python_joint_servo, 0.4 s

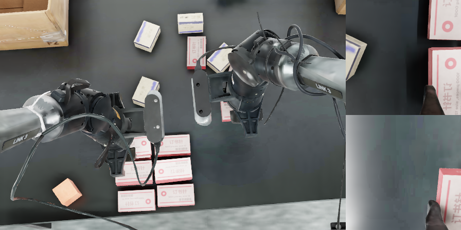R joints 37 110 -59 0 43 -56, 259 -103 64, -1 -1 -100, 100 4 -1, 38. L joints -35 102 -41 -18 27 66, 203 104 51, 0 -16 -99, -100 -4 0, 41. Camera -3 -1 853, 31 3 -95, -3 -100 -4
right.servo_j([0.639, 1.920, -1.031, -0.006, 0.753, -0.974])
right.gripper.move(0.038)
left.servo_j([-0.616, 1.786, -0.711, -0.316, 0.470, 1.151])
left.gripper.move(0.041)

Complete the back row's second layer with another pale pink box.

right.gripper.move(0.031)
left.servo_j([-0.399, 1.818, -0.915, -0.206, 0.651, 0.893])
left.gripper.move(0.053)
